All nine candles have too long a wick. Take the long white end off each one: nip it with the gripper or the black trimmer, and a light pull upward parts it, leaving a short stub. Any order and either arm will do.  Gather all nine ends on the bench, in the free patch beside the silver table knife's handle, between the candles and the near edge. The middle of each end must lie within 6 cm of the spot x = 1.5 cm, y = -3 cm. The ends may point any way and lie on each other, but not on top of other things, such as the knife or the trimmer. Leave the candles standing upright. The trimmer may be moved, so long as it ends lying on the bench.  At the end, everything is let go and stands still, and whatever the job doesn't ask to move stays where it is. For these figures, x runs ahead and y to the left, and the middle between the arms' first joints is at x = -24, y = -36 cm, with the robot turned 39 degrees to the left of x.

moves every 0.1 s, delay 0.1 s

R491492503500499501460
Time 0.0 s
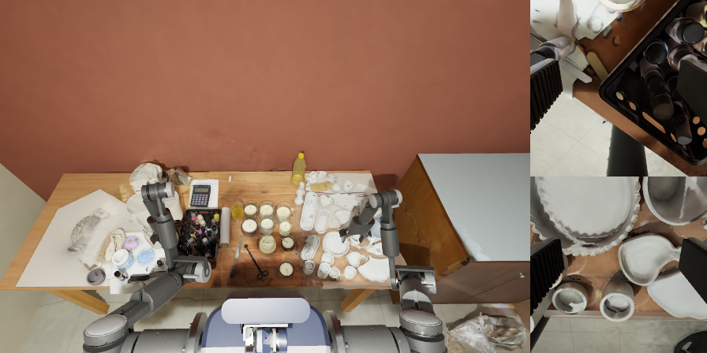C552 R600793382498600498600502501074e626760329 L395779378500600492575505566074e418755337

R485484507501498501460 L499499502
R466482516503494503463 L499499502
R449483523504489506482
R442487524504486508500e476488519
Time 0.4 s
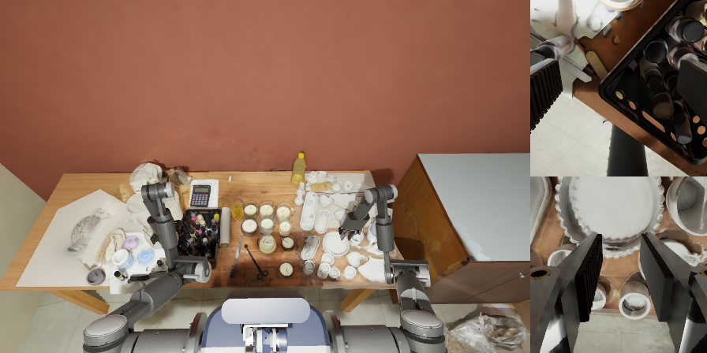C552 R590788386494600499600506506025e621757334 L396779378500600492575505566074e418755337

R441491524504484509500e478489516
R442493524505483510500
R441495523505483510500
R441497523504484509500
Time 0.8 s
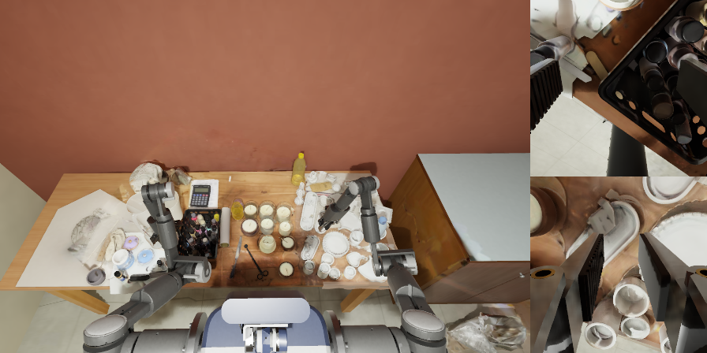C552 R564784396479598502594519529025e610753341 L396779378500600492575505566074e418755337

R441499523504485509500
R444500522504488508500
R448502519502491506500
R462503515501495503500
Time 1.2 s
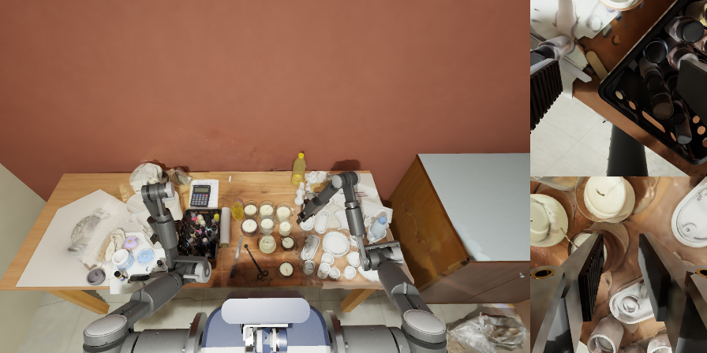C552 R539784406466594501583529548025e598749345 L396779378500600492575505566074e418755337

R475504510
R489502506
R498500502
R502500501
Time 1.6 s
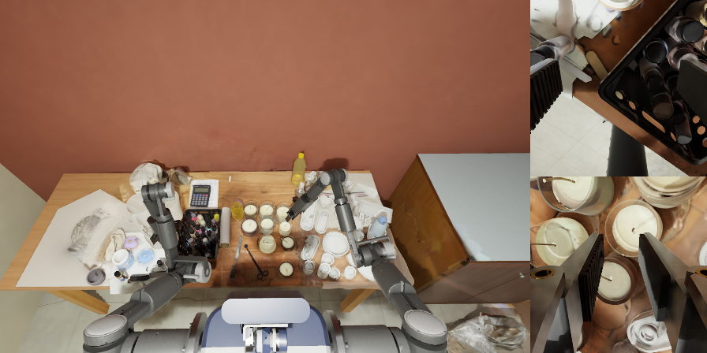C552 R529785409464593500581530551025e591747347 L396779378500600492575505566074e418755337

R502501502
R502501502
R503500502
R503501501
R502501501
R502501502
R503500502
R503500502
R502501502
R502501502
R502510503
R501520505
R499527504
R498531503
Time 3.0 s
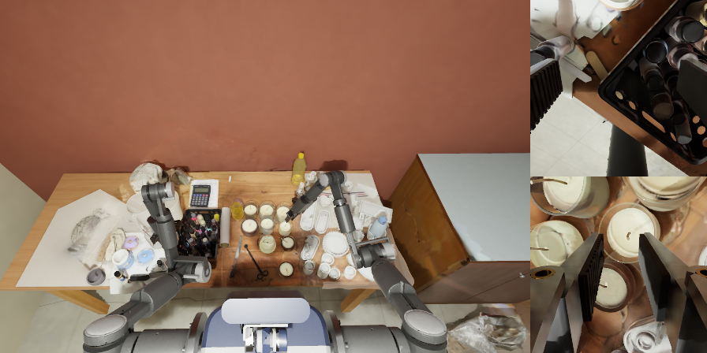C552 R529790410464593501581530551025e591748346 L396779378500600492575505566074e418755337

R498526502
R499520500
R501510500
R502503501
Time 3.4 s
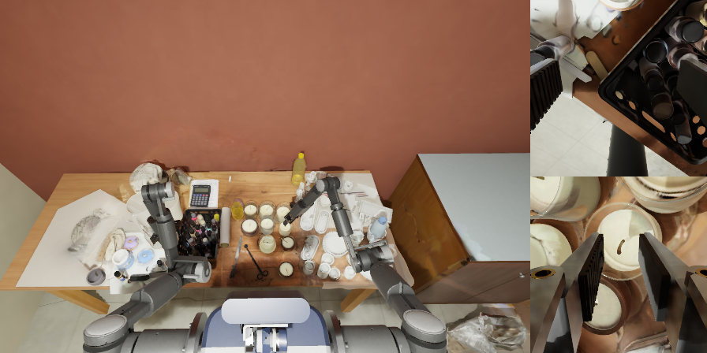C552 R527799411465593501581530551025e590751344 L396779378500600492575505566074e418755337

R502501502
R503501502
R503501502
R503500502
R503500501
R503501501
R502501502
R502501502
R503500502
R503500502
R503501502
R501501501501500499476
R501501502501500499476
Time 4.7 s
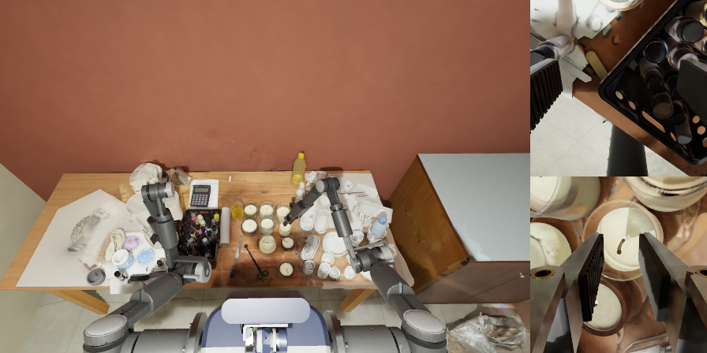C552 R527800410465594500581530551020e590751343 L396779378500600492575505566074e418755337

R500501501501500500487
hold
R501494501
R502488501
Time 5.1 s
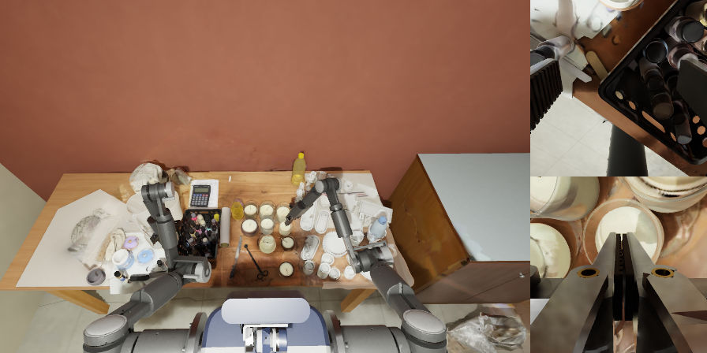C552 R527800410465594501581530551001e590751343 L396779378500600492575505566074e418755337

R502484502
R501482502
R501488502
R501496502
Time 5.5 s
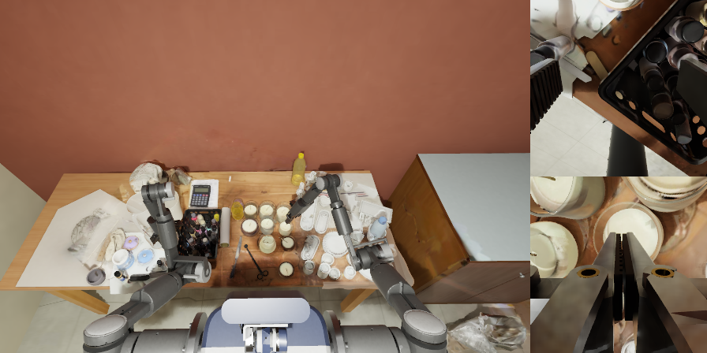C552 R528795410466594501581529551001e590749345 L396779378500600492575505566074e418755337

hold
R501500502
R501500502
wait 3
R493490493500499500500
R484480486501498500500
R467475475504496502500
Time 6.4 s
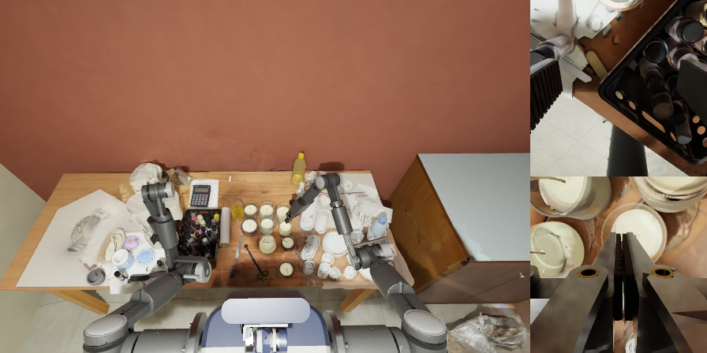C552 R526791409466594501581529552001e588749345 L396779378500600492575505566074e418755337

R454475465506494503500
R447489459508492503500
R445502456509491503500
R447516455508491503500
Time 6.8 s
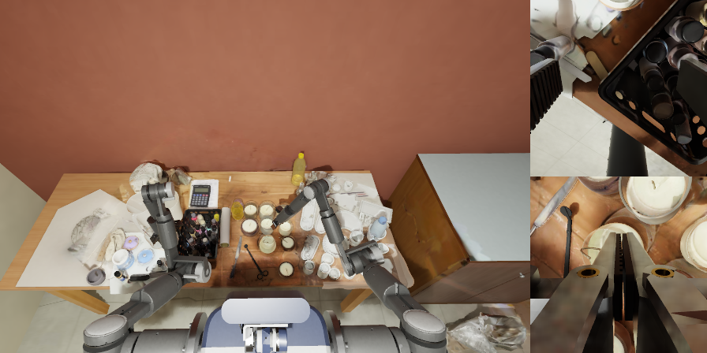C552 R507783394462592507574526562001e581754340 L396779378500600492575505566074e418755337

R448523456508490504500
R452532457507490503500e499525472
R455539459507491503500e503523474
R464546465506493502500
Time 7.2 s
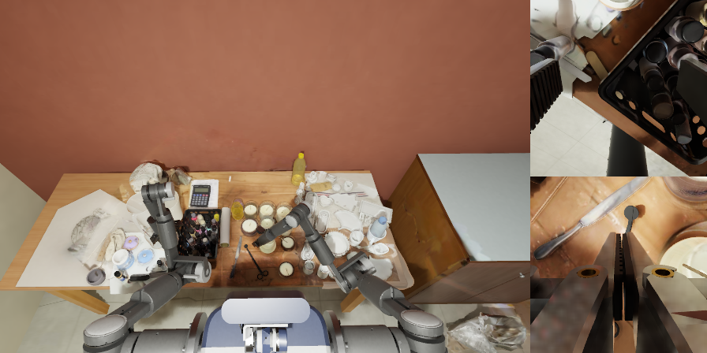C552 R485794378455588513564521574001e577764328 L396779378500600492575505566074e418755337

R470550469504494501500
R481542479502496500500
R492532488e508507492
R498516494e508502499
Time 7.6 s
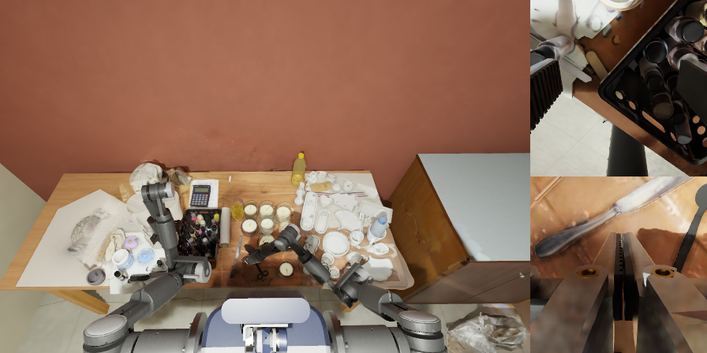C552 R474811367452587516558518579001e578771318 L396779378500600492575505566074e418755337

R502505498
hold
hold
R502487502499499501526
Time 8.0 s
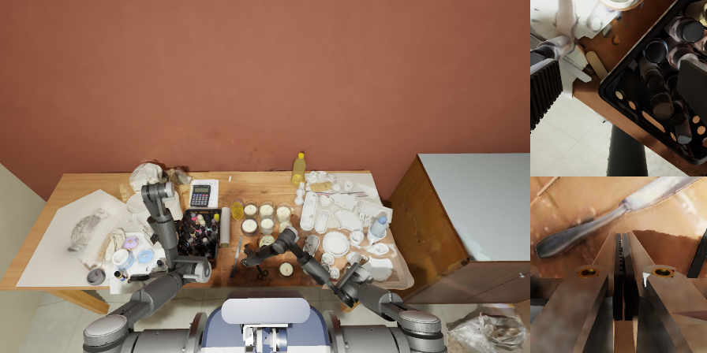C552 R473813366452587515557518580001e579771319 L396779378500600492575505566074e418755337

R503473503498497501526
R515458513495489502521
R525448521491482503505
R537453534489480503500e515455553
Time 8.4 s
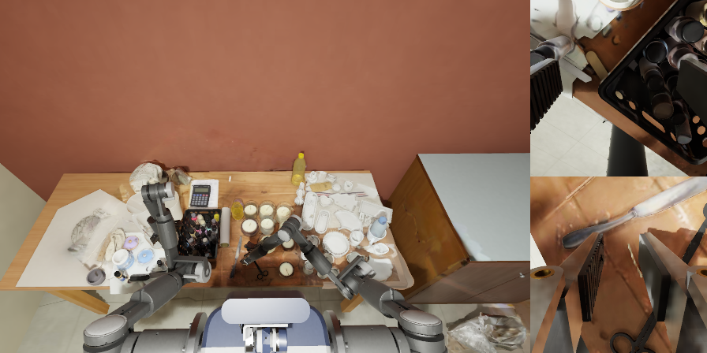C552 R477801367449586502546525585025e580765327 L396779378500600492575505566074e418755337

R544460540489478503500e514447552
R549476543491482501500
R547486541491486501500
R534498530494493501500
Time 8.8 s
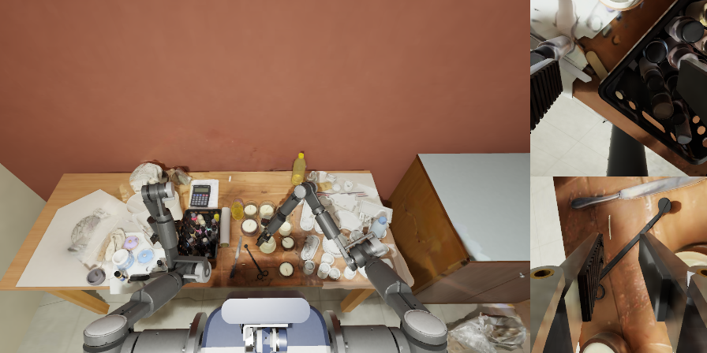C552 R495788382451582472516540590025e584747345 L396779378500600492575505566074e418755337

R521506519498499500500
R510506508
R503502502
hold
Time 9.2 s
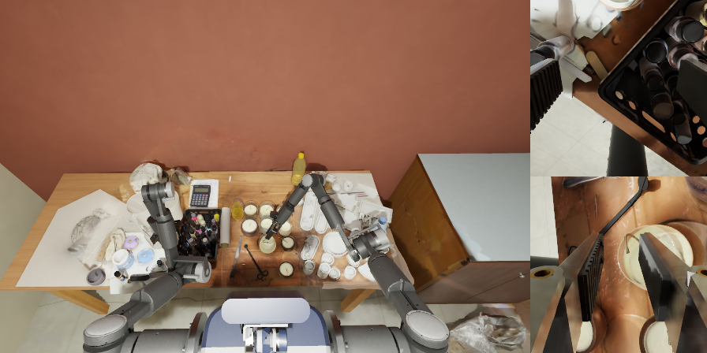C552 R503789388451581467512544589025e586739350 L396779378500600492575505566074e418755337

hold
R498508498500498500500
R496516496500496501500
R495518495500496500500
R496516495500497500500
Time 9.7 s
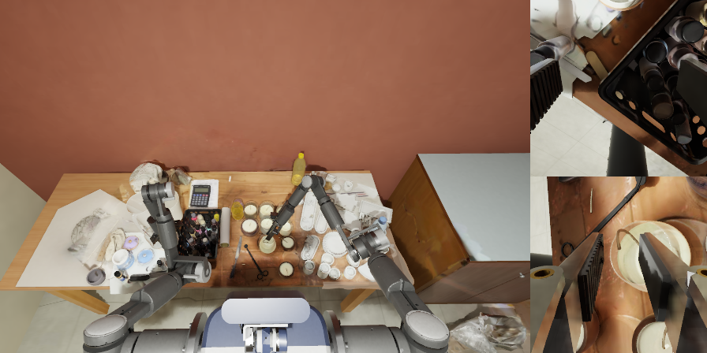C552 R503793388452581466509543590025e585739350 L396779378500600492575505566074e418755337

R497508497
R499503498
hold
hold
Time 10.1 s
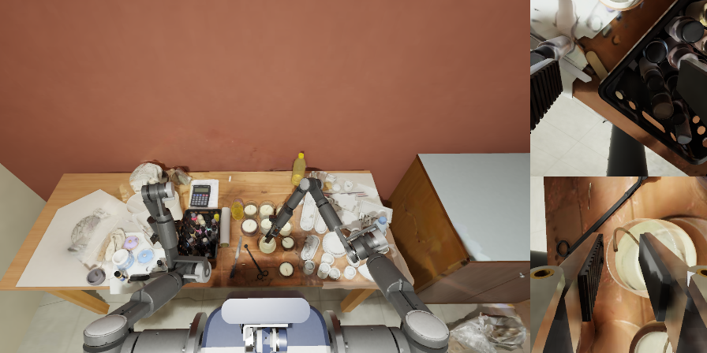C552 R502796387452581465508544590025e584740349 L396779378500600492575505566074e418755337

hold
R499499499500500500475
R498498497500500500475
R498499498500500500487
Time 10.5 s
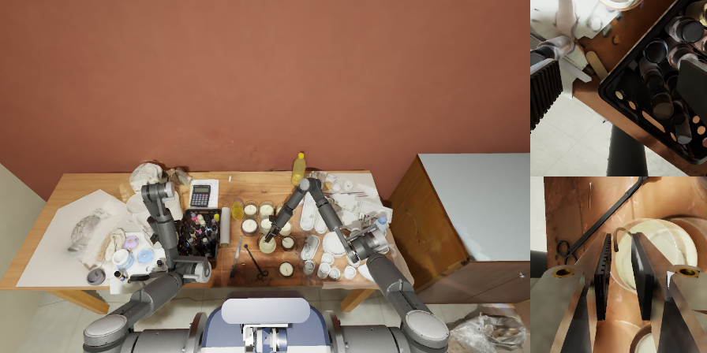C552 R502796387453581465507543590008e584740349 L396779378500600492575505566074e418755337

hold
R500494500
R500488500
R500484501
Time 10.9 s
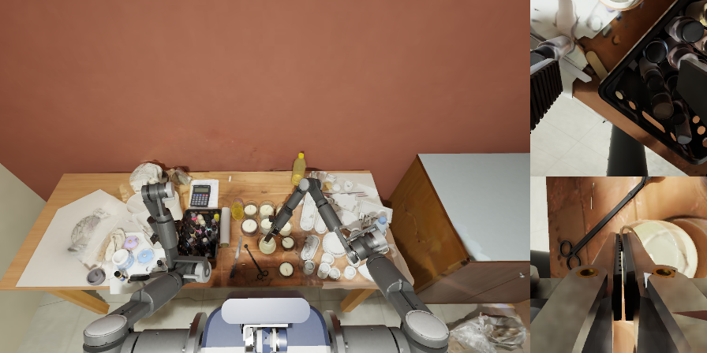C552 R502795386453581465507544590002e584740349 L396779378500600492575505566074e418755337

R500482501
R500489501
R500497501
hold
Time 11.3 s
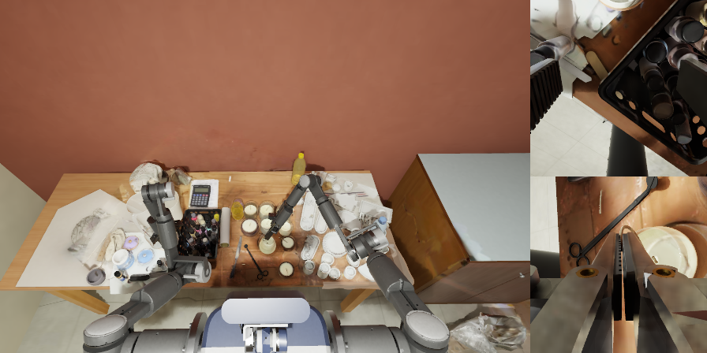C552 R502790386453581465507543590002e584739350 L396779378500600492575505566074e418755337

hold
R492495493501503498499
R484491485501505496499
R471500474504514490499
R461510466507524485499
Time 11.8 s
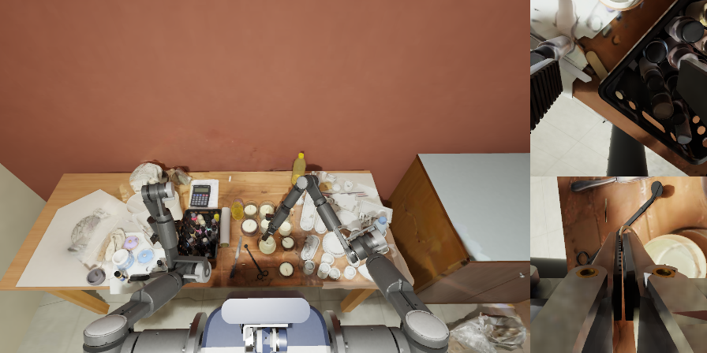C552 R497787383455584470519542589002e582741348 L396779378500600492575505566074e418755337

R461517463509524484499
R464524464509525482499
R468531470508523484499
R471536472506519486499
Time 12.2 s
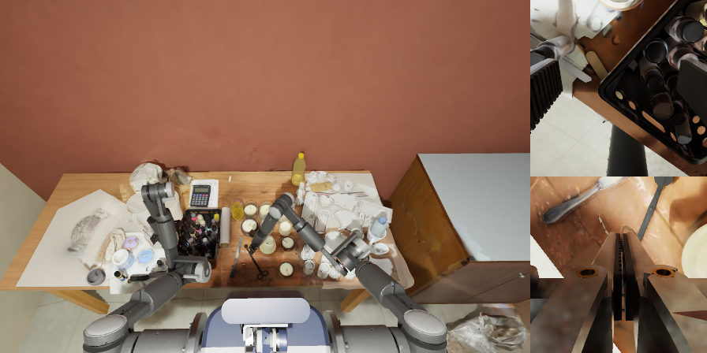C552 R483797370473596497563520575002e572749340 L396779378500600492575505566074e418755337

R482531482503511492500e479500490
R489523489501502498500e496500498
R499513498
R501504499
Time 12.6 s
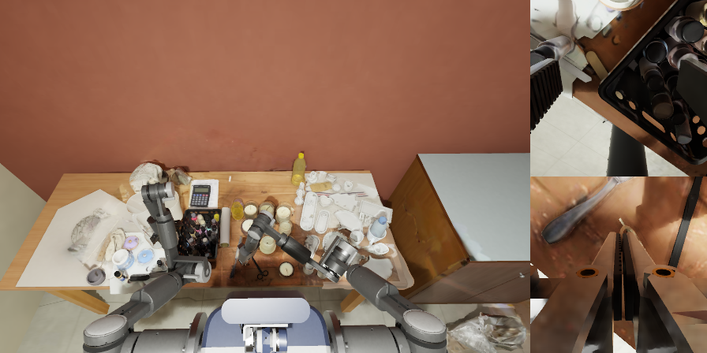C552 R476808363482598505574510567002e563751335 L396779378500600492575505566074e418755337

hold
hold
R506487498500502499526
R511474497500504498526
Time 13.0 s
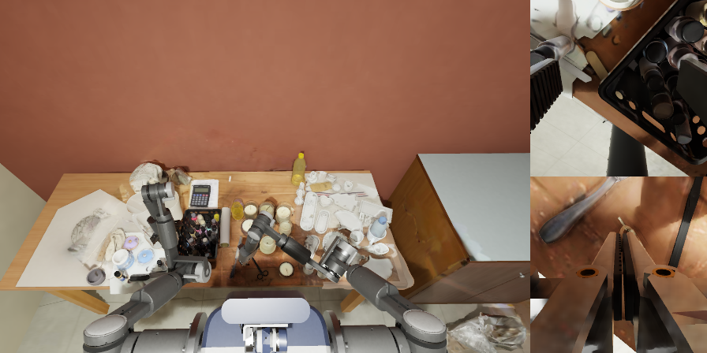C552 R477808363483598505574509566004e563751335 L396779378500600492575505566074e418755337

R532471493499510496521
R553473487498516494505
R563485485497519493500e531506507
R566494484497520492500e533509504
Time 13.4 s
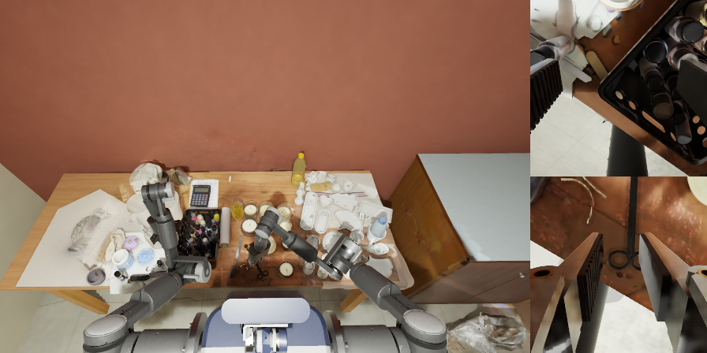C552 R493797358492600504586505550025e569751337 L396779378500600492575505566074e418755337

R566502486498517492500
R561507485498515494500
R545510489498509496500
R531510494499503499500
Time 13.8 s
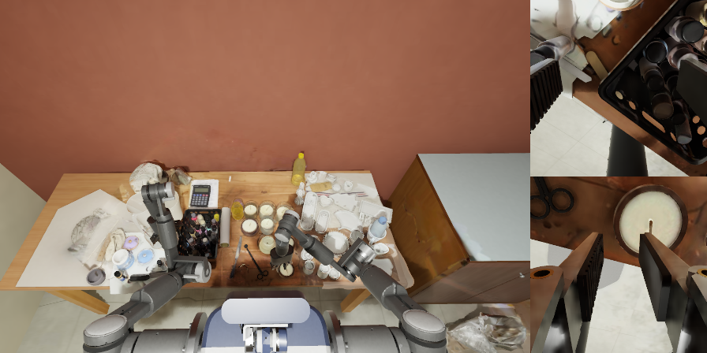C552 R519798352503600501596497528025e582756337 L396779378500600492575505566074e418755337

R516506497e518502500
R505502499e508498503
hold
hold
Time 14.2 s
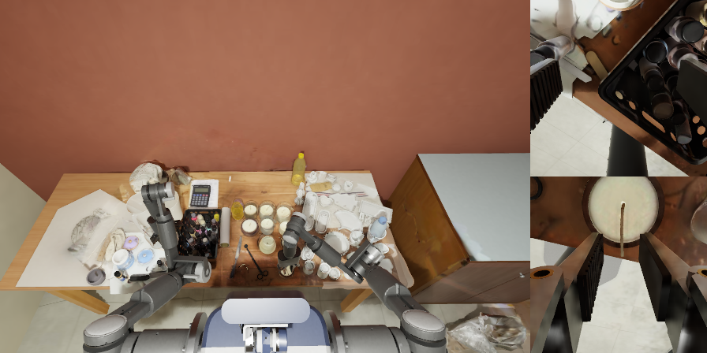C552 R525800351503600500597497526025e588758336 L396779378500600492575505566074e418755337

hold
R501508499501499500500
R502517498501498500500
R503518498
R503516499499499499500
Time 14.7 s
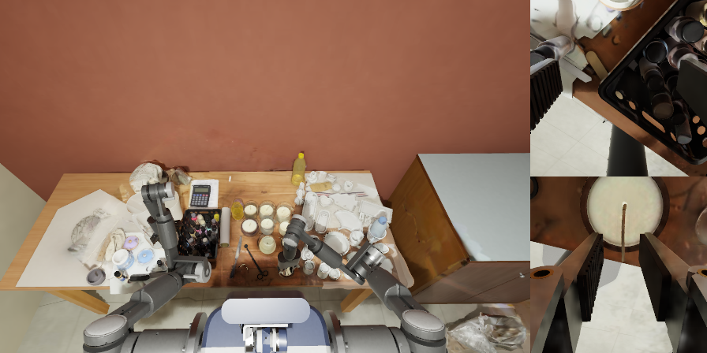C552 R525803351503600501596497527026e590759335 L396779378500600492575505566074e418755337

R502509499e506499501
R501503499e504497503
hold
hold
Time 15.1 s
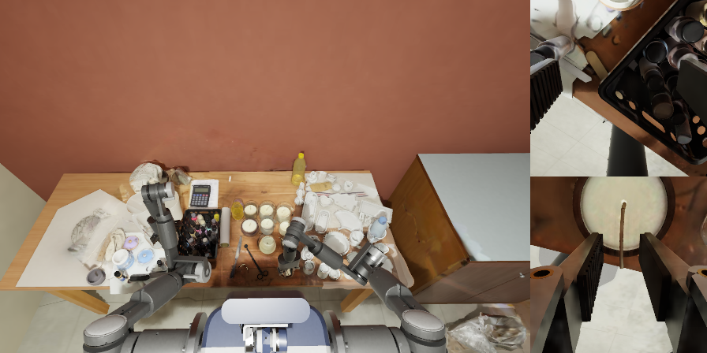C552 R526807351503600501596497528026e592760335 L396779378500600492575505566074e418755337

R500500500500500500475
R500501500500500500475
R500501500500500500486
hold
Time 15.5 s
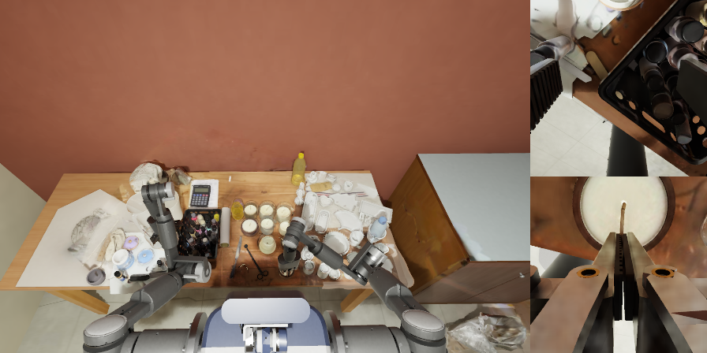C552 R526807351503600501596497528001e592760335 L396779378500600492575505566074e418755337

R500494500
R500488500
R499483501
R499481500e499487512
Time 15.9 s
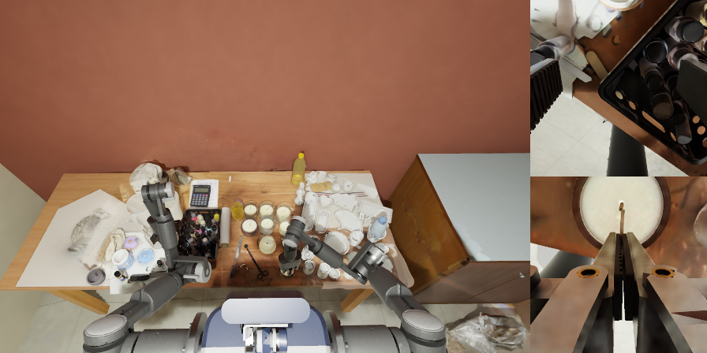C552 R527805351505600500596495528001e592758336 L396779378500600492575505566074e418755337

R498489501e501490509
R500496503
hold
hold
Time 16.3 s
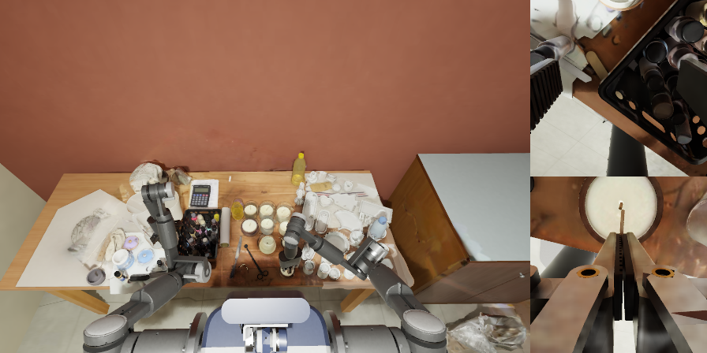C552 R527800351504600500596496528001e591755339 L396779378500600492575505566074e418755337

R489499503501499500500
R478498506501498501500
R461499510502493502500
R448500515503488503500
R443502515504485504500
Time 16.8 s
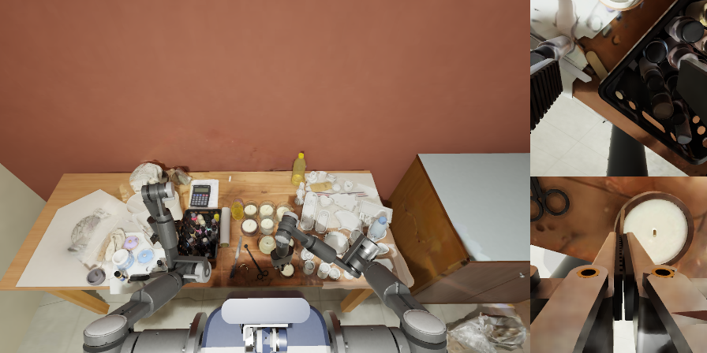C552 R515801355502600503594497535001e584753340 L396779378500600492575505566074e418755337

R442504516505484505500
R443510515505484504500
R444514514505485504500
R453521511504488504500
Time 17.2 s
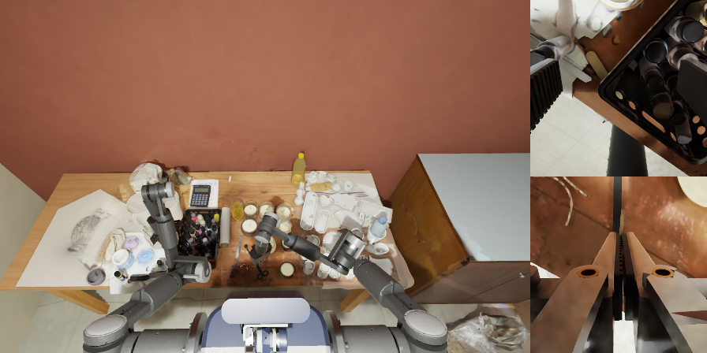C552 R490804362493599510583500556001e571748340 L396779378500600492575505566074e418755337

R461528509503490503500
R478526504501495501500e489498497
R492521500e496499498
R499511501
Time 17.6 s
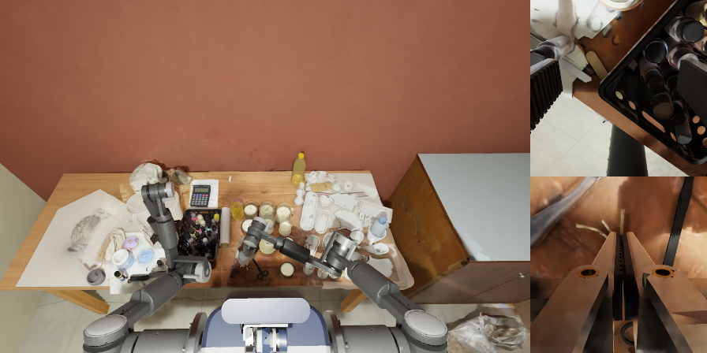C552 R477814365488598513576501565001e565747339 L396779378500600492575505566074e418755337

R500502499
hold
hold
hold
R502488501500498500526
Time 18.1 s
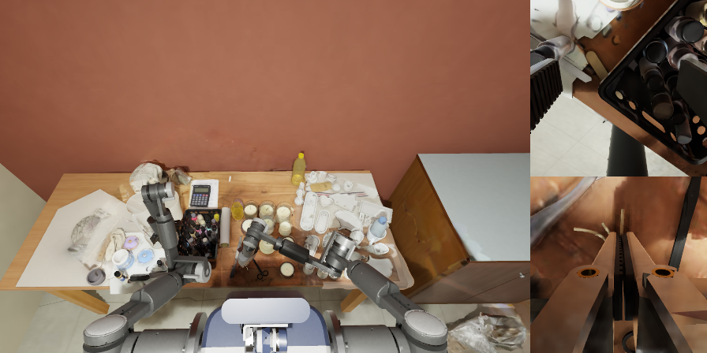C552 R477816366488598513576501565001e564746339 L396779378500600492575505566074e418755337

R505476503500498499526
R519465514500494499521
R531458522499490499505
R544465531499489498500
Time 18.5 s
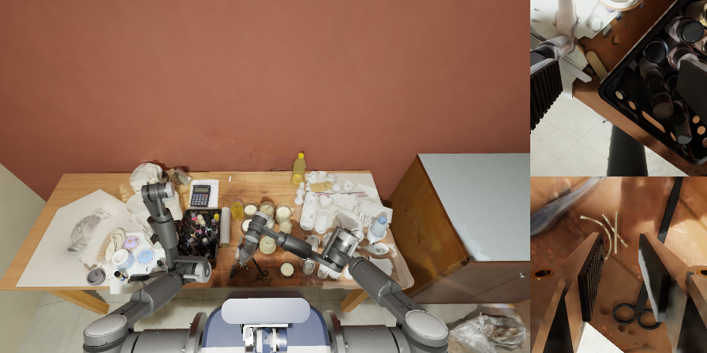C552 R481805367488599510570501572025e567742343 L396779378500600492575505566074e418755337

R551474534499487497500
R556484536499488497500
R556491537499488497500
R554500535500491497500
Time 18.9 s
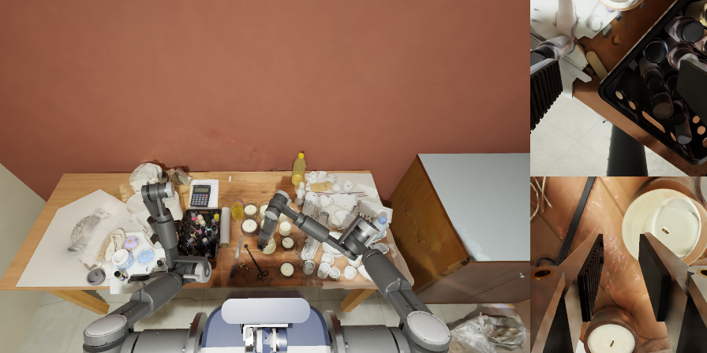C552 R501795380491599506553500585025e582735351 L396779378500600492575505566074e418755337

R551505533500493498500
R537510522499496499500
R524512514
R511507507
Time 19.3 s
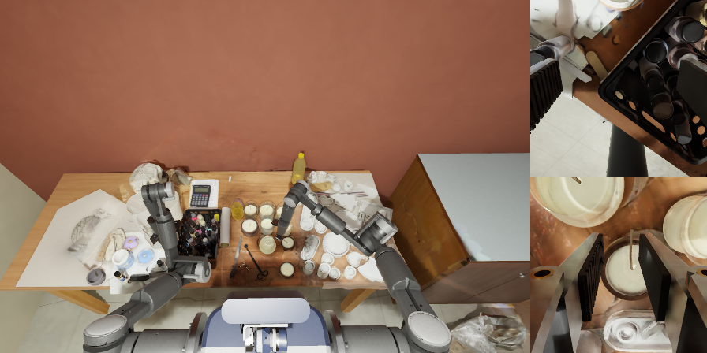C552 R519798391493600504545500589025e595733353 L396779378500600492575505566074e418755337

R504502502
hold
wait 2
R500509501
R500518502
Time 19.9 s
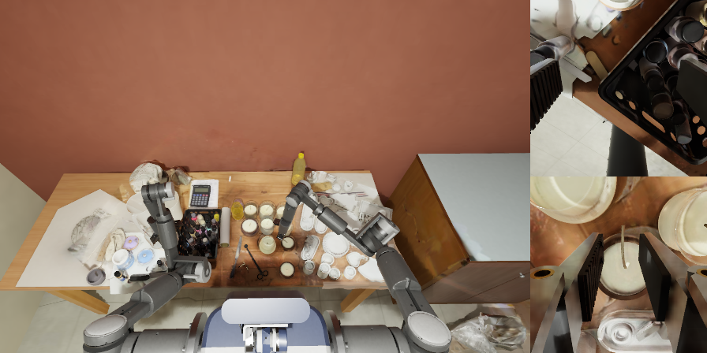C552 R520799392492600504545500589025e596734353 L396779378500600492575505566074e418755337

R500519500
R500517499
R500510499
R500503499
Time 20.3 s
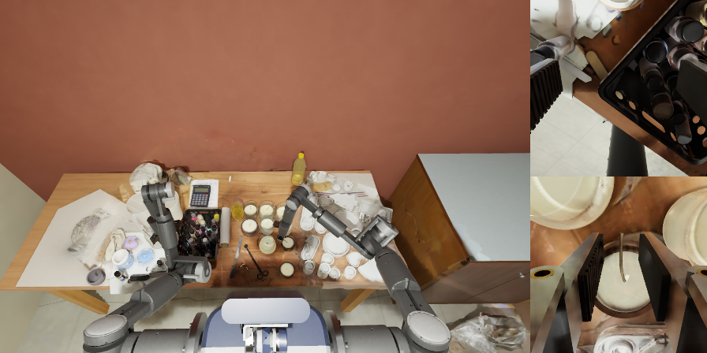C552 R520806393492600504545500589025e596737352 L396779378500600492575505566074e418755337

hold
hold
R500501500500500500475
R500501500500500500475
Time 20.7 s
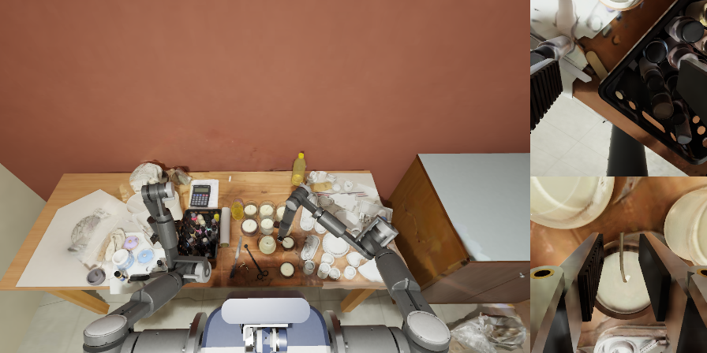C552 R520806393492600504545500589020e596737351 L396779378500600492575505566074e418755337

R500501500500500500486
hold
R500494500
R500488500
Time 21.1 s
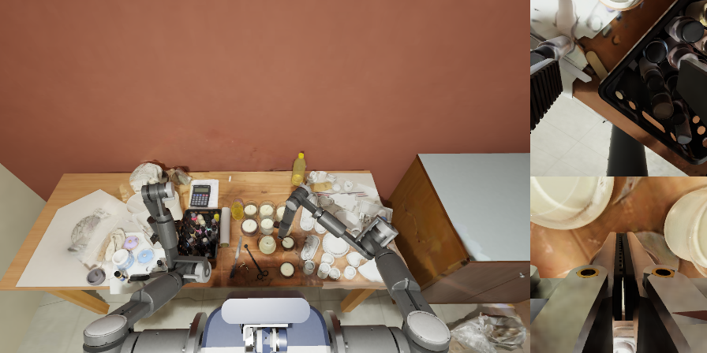C552 R520807393492600504545500589001e596737352 L396779378500600492575505566074e418755337

R500483501
R500481501
R499488501
R499496501
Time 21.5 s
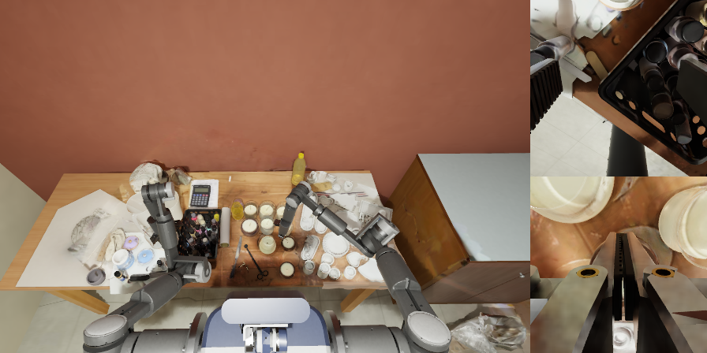C552 R521801393493600504545500589001e596734353 L396779378500600492575505566074e418755337

hold
hold
R491492495501501500500
R483484490501502500500
R464484481502505502500
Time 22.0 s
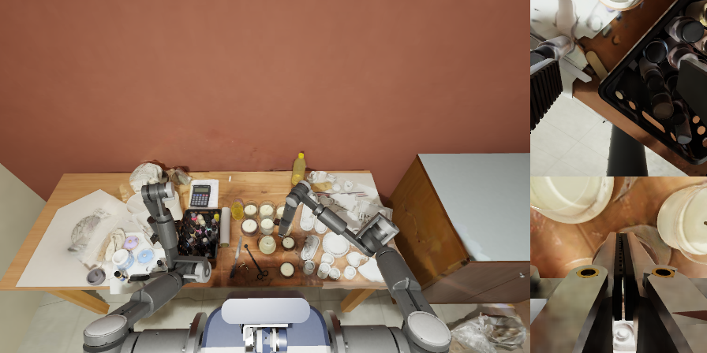C552 R520799392493600504547499588001e595734353 L396779378500600492575505566074e418755337

R449486473503509504500
R442495467503511506500
R441503467503512506500
R443513466503512505500
